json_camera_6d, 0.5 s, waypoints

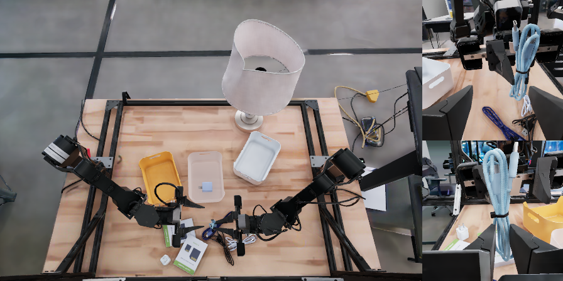R 16 282 846, -99 6 9, -1 -89 45, 12. L -34 251 844, 98 8 19, -1 94 -34, 54. Camera 1036, 0 -43 -90
{"right": {"position": [0.016, 0.282, 0.846], "rotation": [-0.111, -0.444, -0.889, -0.015, -0.894, 0.448], "gripper": 0.012}, "left": {"position": [-0.034, 0.251, 0.844], "rotation": [0.208, -0.334, -0.919, -0.011, 0.939, -0.344], "gripper": 0.054}}

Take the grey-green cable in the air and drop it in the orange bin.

{"right": {"position": [0.016, 0.282, 0.846], "rotation": [-0.111, -0.444, -0.889, -0.015, -0.894, 0.448], "gripper": 0.000}, "left": {"position": [0.011, 0.272, 0.829], "rotation": [-0.027, -0.443, -0.896, 0.005, 0.896, -0.443], "gripper": 0.052}}
